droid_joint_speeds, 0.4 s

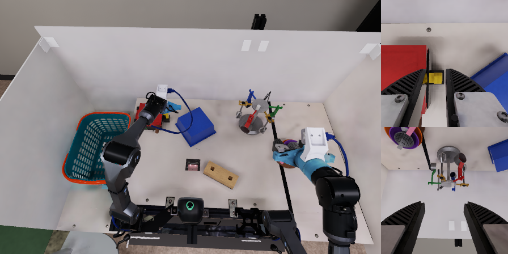R joints 3 41 -67 -4 70 3, 208 -286 483, 77 -2 -63, 1 100 -2, 63. L joints -17 111 -88 12 42 -23, 492 184 257, 53 0 -85, 0 -100 0, 27. Camera -89 29 1077, 50 3 -86, 4 -100 -1

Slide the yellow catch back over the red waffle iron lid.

[0.00, 0.00, 0.00, 0.00, 0.00, 0.00, 0.33, 0.06, 0.03, 0.15, -0.03, -0.19, 0.03, 0.73]
